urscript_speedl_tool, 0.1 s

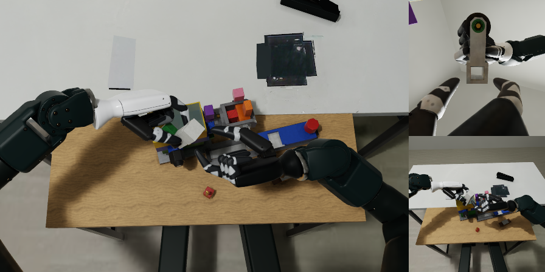R 3 739 216, -82 -10 56, -54 -17 -83, 44, tips 9 65 189, 25 127 188, 7 87 132, -14 98 127, -34 112 121. L -39 766 236, 78 37 -51, 47 20 86, 21, tips 11 103 181, 1 134 195, 15 94 146, 37 102 140, 57 114 131. Camera 1017, 0 96 29, 100 0 0

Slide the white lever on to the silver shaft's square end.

speedl(in_tool([0.010, -0.008, 0.054, 0.01, 0.00, 0.02]), a=5) # right
rq_move(123) # right
set_thumb([0.000, 0.000, 0.000]) # right
set_index([0.000, 0.000, 0.000]) # right
set_middle([0.000, 0.000, 0.000]) # right
set_ring([0.000, 0.000, 0.000]) # right
set_little([0.000, 0.000, 0.000]) # right
speedl(in_tool([0.000, 0.000, 0.000, 0.00, 0.00, 0.00]), a=5) # left
rq_move(255) # left
set_thumb([0.000, 0.000, 0.000]) # left
set_index([0.000, 0.000, 0.000]) # left
set_middle([0.000, 0.000, 0.000]) # left
set_ring([0.000, 0.000, 0.000]) # left
set_little([0.000, 0.000, 0.000]) # left
